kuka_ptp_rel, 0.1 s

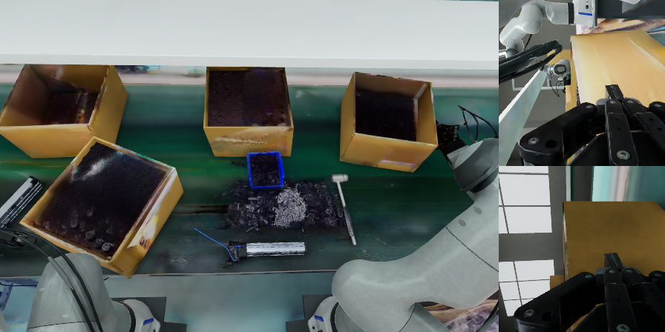R joints -47 46 -2 -100 117 114 122, 641 -738 129, 98 12 -12, -12 -2 -99, 0. L joints 96 49 -33 -104 -6 67 64, 209 563 139, -13 -99 -11, 1 11 -99, 0. Camera -8 -11 942, 50 -4 -87, -2 -100 3

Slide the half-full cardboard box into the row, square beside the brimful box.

R: PTP_REL {A1 0.48, A2 0.26, A3 0.04, A4 0.19, A5 0.08, A6 0.02, A7 0.30}
R: GRIP(0.3)
L: GRIP(0.0)
